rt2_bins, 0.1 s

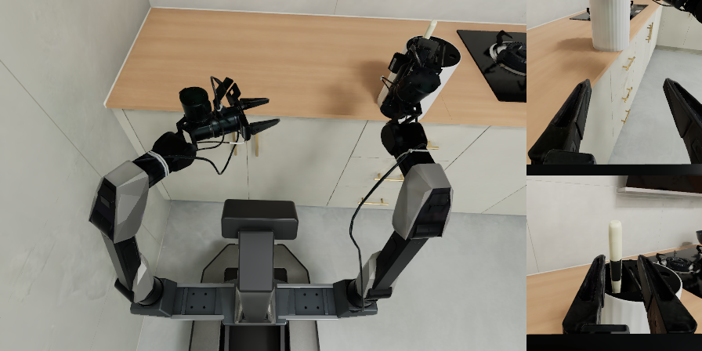R 455 -396 455, 83 -48 30, -50 -86 0, 33. L 336 -27 348, 33 -94 0, -94 -33 0, 69. Camera -165 0 836, 54 -2 -84, 0 -100 3

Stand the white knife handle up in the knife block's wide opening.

1 128 128 128 128 128 128 173 128 128 128 128 128 128 87
